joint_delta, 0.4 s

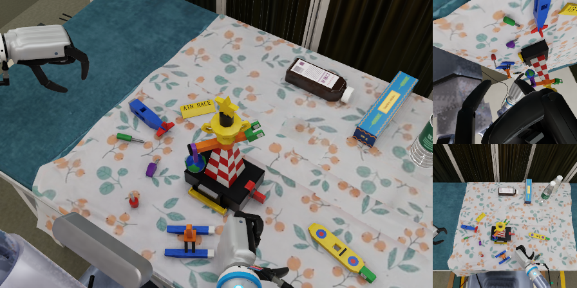R joints 11 -94 15 -122 -51 47 198, 303 -163 68, 39 -47 -79, 41 86 -31, 76, tips -36 48 130, -36 139 138, -33 84 80, -50 84 71, -68 90 65. L joints 9 -86 -82 -79 28 -45 90, 359 324 165, -13 -74 -66, 89 -38 25, 34, tips 46 62 130, 50 118 136, 39 83 80, 54 84 68, 70 91 59. Camera 9 -247 822, 48 32 -82, 55 -83 0

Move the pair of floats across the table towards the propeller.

R495426613483693492590507t500501500i500499500r500500500 L498500499503500500499508t500500500m500500500
